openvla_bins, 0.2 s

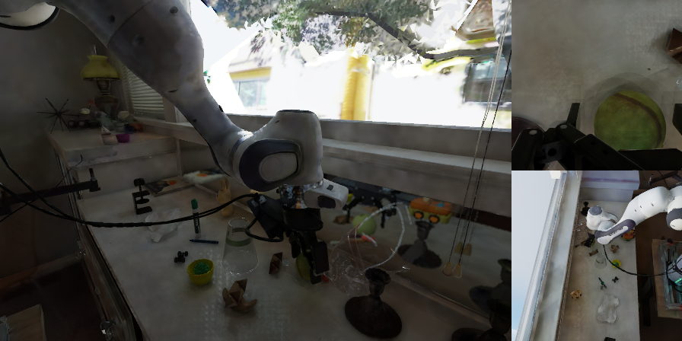R 112 219 554, 13 95 30, -28 -25 93, 88. Camera 396, -2 -96 -28

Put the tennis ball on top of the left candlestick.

128 127 128 128 128 128 254
